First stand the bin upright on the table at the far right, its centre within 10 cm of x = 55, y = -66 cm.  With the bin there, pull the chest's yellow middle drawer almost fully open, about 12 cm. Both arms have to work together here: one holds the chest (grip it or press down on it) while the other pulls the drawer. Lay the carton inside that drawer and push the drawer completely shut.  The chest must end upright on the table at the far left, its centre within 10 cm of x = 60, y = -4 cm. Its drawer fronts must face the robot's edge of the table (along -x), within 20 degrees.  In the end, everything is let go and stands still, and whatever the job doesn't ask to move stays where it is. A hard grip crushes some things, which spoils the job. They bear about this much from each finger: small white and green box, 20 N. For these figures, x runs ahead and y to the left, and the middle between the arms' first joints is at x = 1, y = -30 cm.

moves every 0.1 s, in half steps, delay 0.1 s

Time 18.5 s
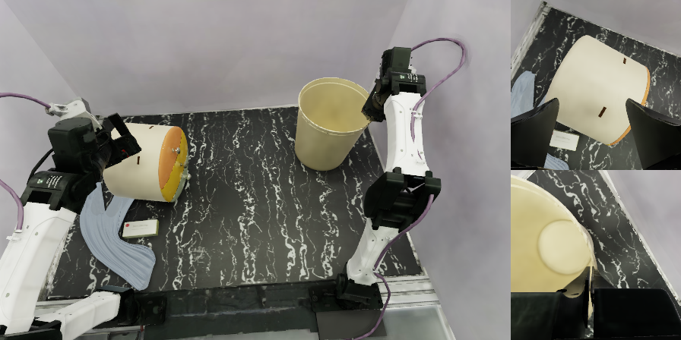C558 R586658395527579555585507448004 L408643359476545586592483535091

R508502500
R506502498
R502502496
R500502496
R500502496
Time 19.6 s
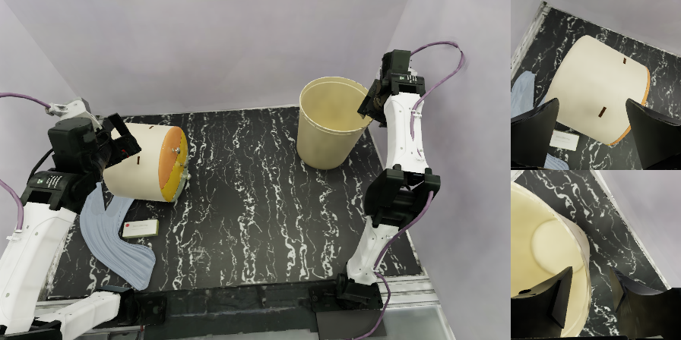C558 R589662395531580552583504445052 L408643359476545586592483535091

R488476501506496502500
R488478503506496500500
R490482504506496500500
R488464497512496497500 L473500513496502500500
R488444491520496493500 L447502524490506498500
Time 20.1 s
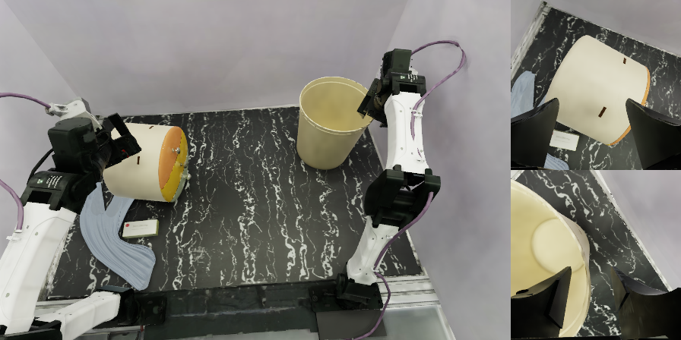C558 R589661394530580552583504445054 L408643359476545586592483535091

R487424487529498489500 L422502536486508497500
R489428487527498489500 L442498531488510497500
R492424492531498485500 L457496530488518497487
R498430494531500483500 L457494528488522495487
R498434490529502479500 L442490535486524493491
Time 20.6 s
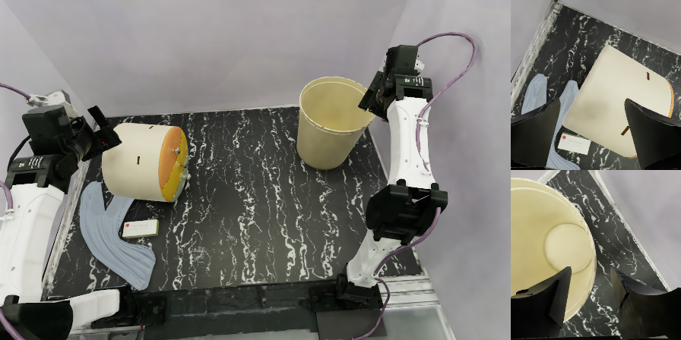C558 R586649391531571563585509447054 L394644365476552582591484537083

R500442496525502481500 L447494528488518495500
R476456499523498487500 L459510530484522493481
R452478500516494493500 L463520530480524491481
R430498497510492496500 L452520540479526487487
R440500501508494496500 L456520532482520489500
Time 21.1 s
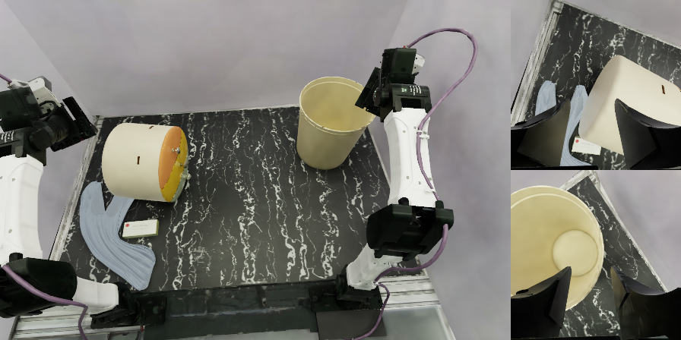C558 R580642389532563571587510452054 L381644372483559579593483533061

R440492499510494500500 L475540527479520485481
R440486495512494503500 L491552524477522481481
R428484493512490505500 L488554533475522479486
R444484493512494503500 L491546526481518481500
R438484495512492505500 L501560516479514479483
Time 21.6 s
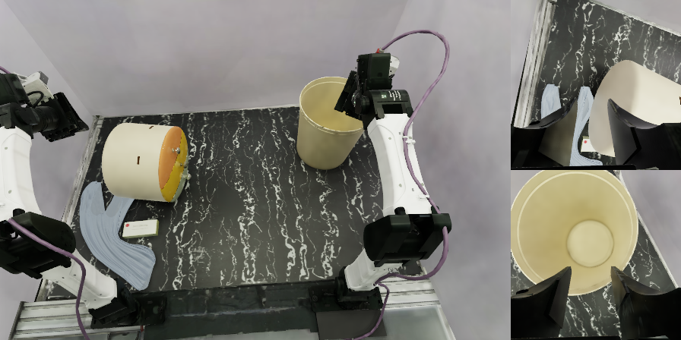C558 R566642388525562574591511460054 L374651380493569572594480528042

R436490495512490507500 L518564507477512475483
R422494494512486509500 L521562515479510473488
R438494497510490506500 L517548515485508477500
R434494499510488508500 L524556509481506475485
R430496501512486511500 L530554505481502471485
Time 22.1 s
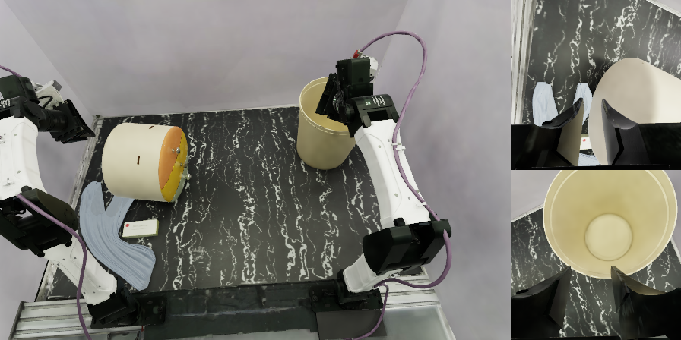C558 R551641385514560579595515471054 L373666385505579561592473528023

R414500498511480513500 L534554510482500467489
R428500499510484510500 L530544505483500471500
R426500499511482513500 L534546502481498469490
R426504501511482513500 L536542498481496469491
R412510498509478512500 L540544498482494465500
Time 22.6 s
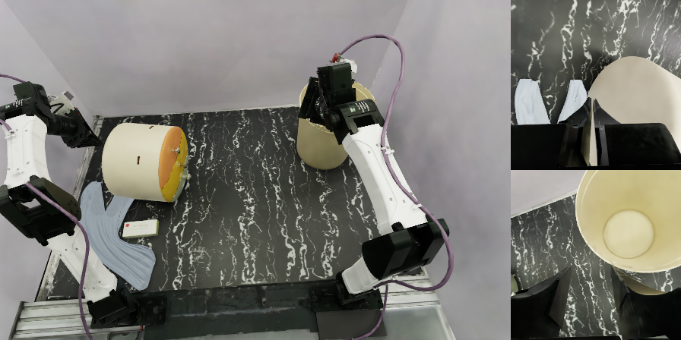C558 R538642384503559581596520482054 L375676386515584552588465533002

R426504501509482512500 L534532496485496471500
R424508502509482512500 L536530494485494469500
R424516502509482512500 L536524492484492467500
R412522502509480514500 L539526490482490463500
R426514501509482512500 L535524490484492467500
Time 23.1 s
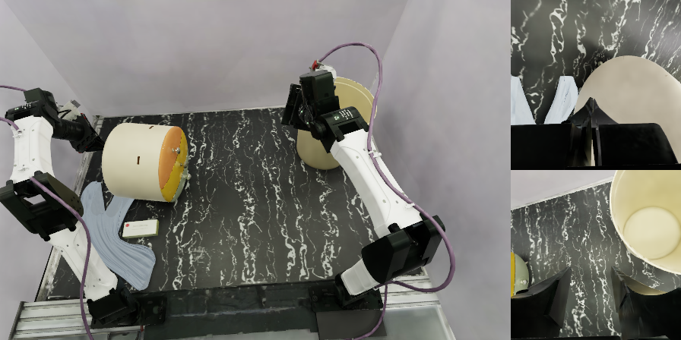C558 R526645383492557581597524493054 L378682386522586546582458539000

R426512503509482514488 L537518486484492465500
R426518505509482514488 L539504482484492463500
R414530504509480514491 L543500478482490461500
R426526503507482512500 L537502480484492465500
R424530504507482512490 L527500483487494473500
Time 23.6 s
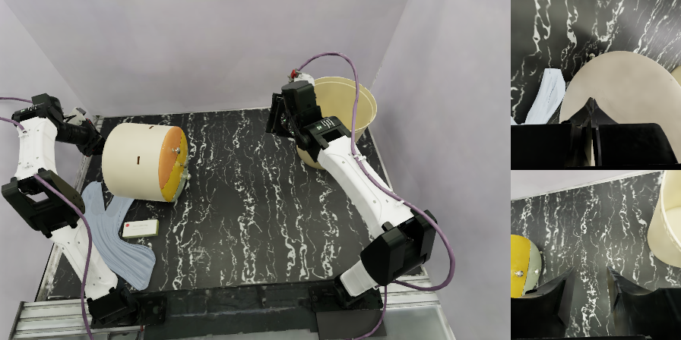C558 R510650381477555580595529508042 L384686385534585539572450548000

R424534508505482512490 L519496487493496480500
R414550508503480512493 L515496489495498484500
R426548509502484508500 L512498491495498486500
R424554506502482508491 L510498490495498488500
R424554508502482510491 L510498490494498490500
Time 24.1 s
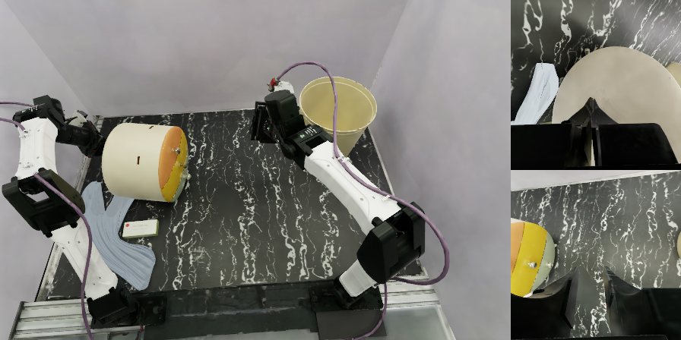C558 R497654380465552578592533519032 L386686384538584538568447550000

R414558506503480512493 L506500494496500492500
R428552505502484510500 L504502496
R426556503502484508490
R426552505504484510491
R416558504504480510494 L498496502
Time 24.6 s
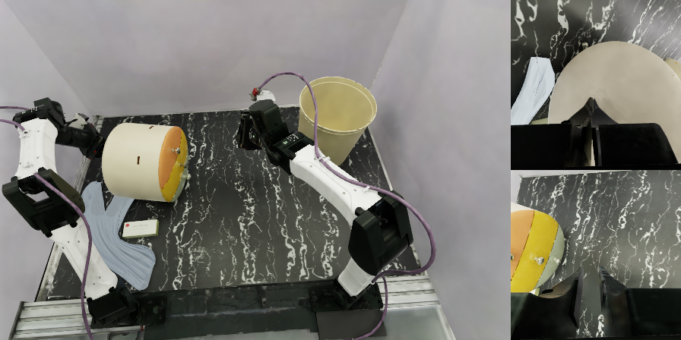C558 R486661379456551574589536528021 L387686383542583536565445552000

R430554501502484508500 L498496502
R428556501500484508492 L498496502
R426554501502484510492
R414558500502480510494
R430550499502484510500
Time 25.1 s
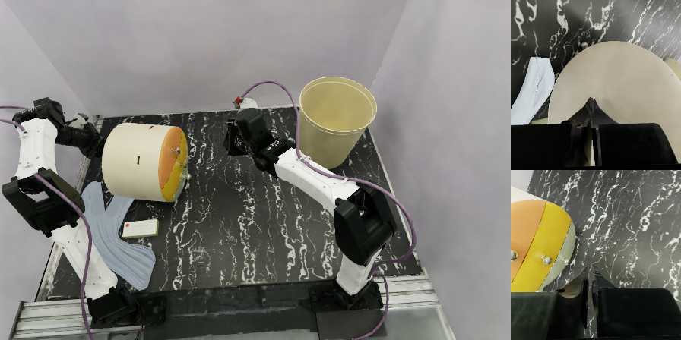C558 R473670379447549569584539538006 L387686383542583536565444552000

R428546499502484510494
R422534500503484512495
R414534504505484512500
R422530502504484510500
R430518503504486510500
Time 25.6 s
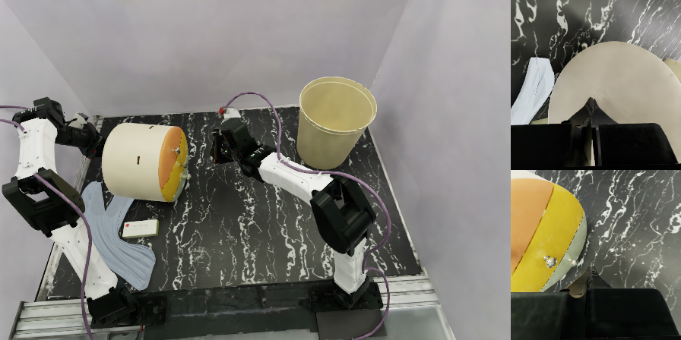C558 R462679378440549564580541544000 L387686383542583536565444552000

R440504507505490512500
R441494511507492512500
R446500507506492510500
R452506504504492508500
R460508502502494508500
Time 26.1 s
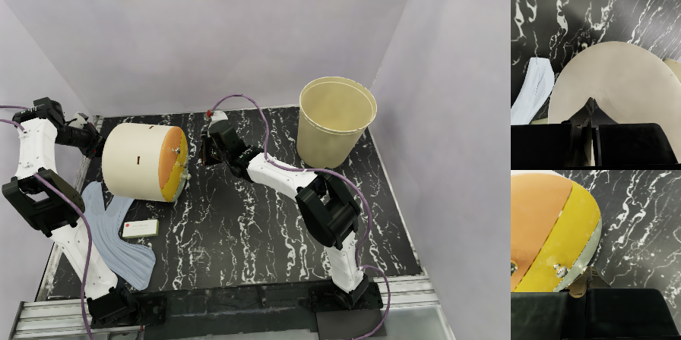C558 R452682378435547560576542550000 L387686383542583536565444552000

R466508504502494508500
R468506504502496508500
R466504504502496508500
R464504504502496508500
R470504503502496506500
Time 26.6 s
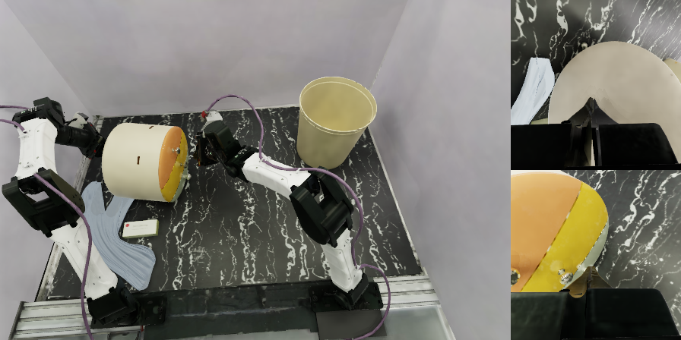C558 R447683378433546558574543551000 L387686383542583536565444552000

R478506503502496506500
R484506501502498504500
R486506503
R486506503
R486506503
R488506501
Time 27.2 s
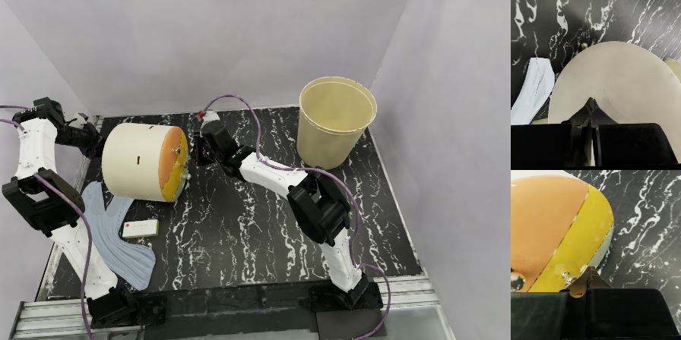C558 R445683378432545557573544552000 L387686383542583536565444552000

R490502502
R494498502
R498494502
R500496502
hold
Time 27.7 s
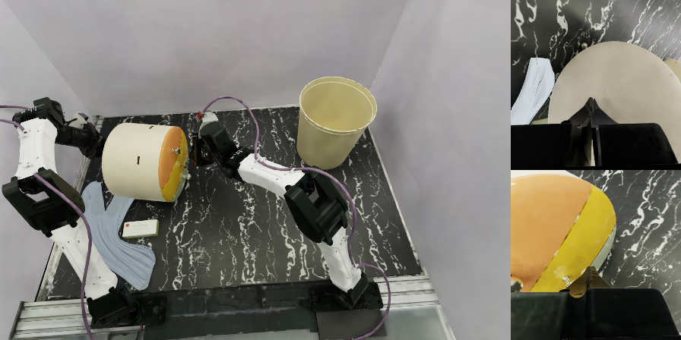C558 R444684379431544557572544553000 L387686383542583536565444552000

hold
hold
R484502503 L512500501
R464500506 L526500501500498502500
R450492494500494504500 L546496496496502496500
R449492474500490506500 L565490489493504488500
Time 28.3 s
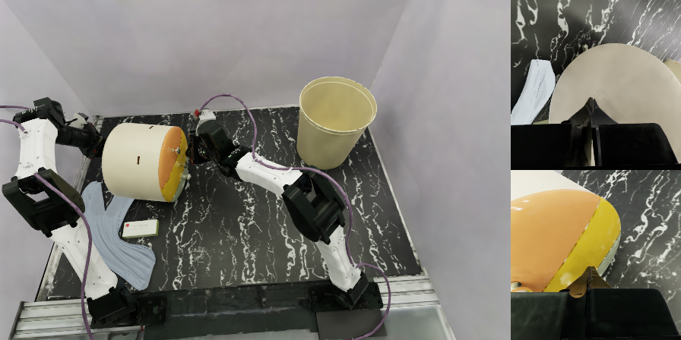C558 R440681380429541558571545554000 L387687383542583536565445552000

R464492462500488506500 L577474490495506484500
R464484456502484510500 L585470486493508478500
R490484459504482508500 L611470489493508474500
R518484461508482508500 L634470496493510470500
R546484462512480507500 L662470502494510466500
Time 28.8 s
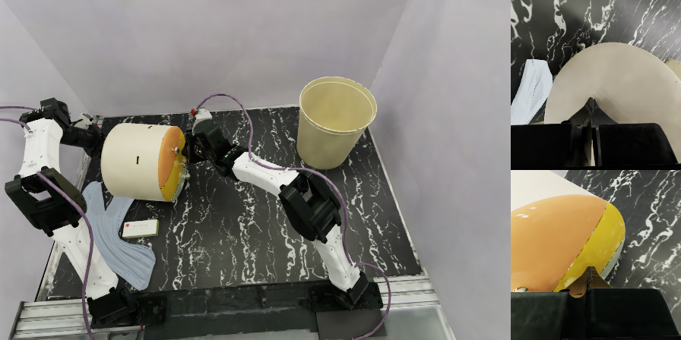C558 R439682380429540558570545555000 L390688384541584536566446552000

R540472468512482507500 L654470495492512466500
R549454482518482507500 L661470490488512461500
R533444488522484509500 L641468481486512461500
R545442486526482509500 L653468479484512461500
R533440490524486511500 L637470474484512463500
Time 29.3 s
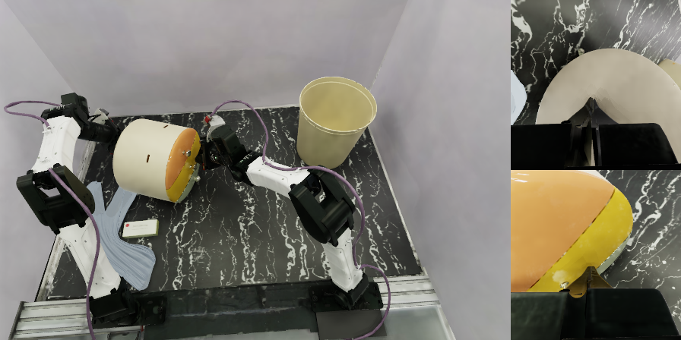C558 R449686377427542554569544558000 L400689389543582538566443549000

R546438492528486509500 L651472475482512461500
R534434496527488511500 L640472471482512463500
R552434498534488510500 L653474473480514463500
R562434499538486510500 L665476474480516465500
R548434500536488510500 L648478469480514467500
